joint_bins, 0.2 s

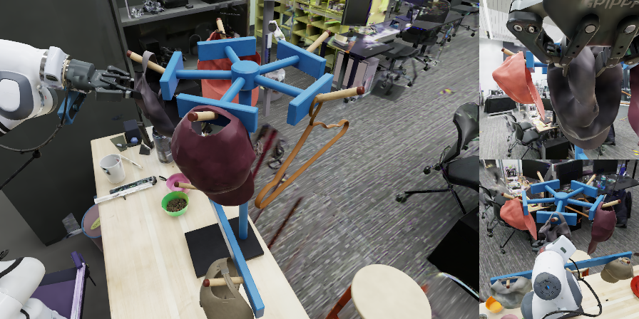R joints -30 -32 36 -90 -9 131 30, 519 160 665, 92 -20 -33, -23 -97 -4, 41. Camera 552 -579 1039, 23 71 -67, 95 -31 0

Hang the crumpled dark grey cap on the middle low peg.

132 124 126 136 129 115 128 6
